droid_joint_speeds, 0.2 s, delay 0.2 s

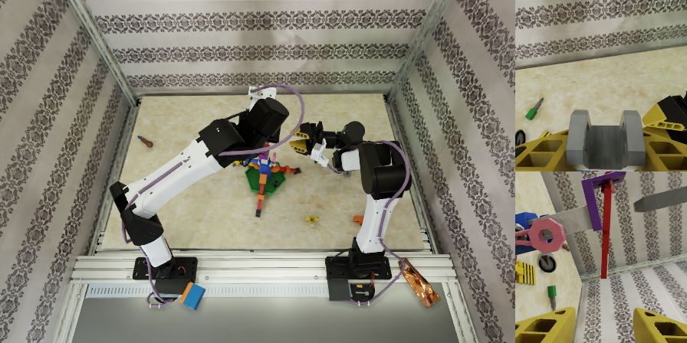R joints 4 115 52 81 -83 -56, 374 -112 207, 4 100 4, 27 -5 96, 39. L joints -56 99 113 -54 -38 -28, 319 -16 375, 84 -19 -51, -21 -98 0, 34. Camera -173 -11 966, 49 2 -87, 0 -100 -2

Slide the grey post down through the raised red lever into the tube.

[0.18, -0.02, 0.10, -0.43, 0.16, -0.30, 0.60, 0.00, 0.01, 0.01, -0.01, -0.01, -0.02, 1.00]
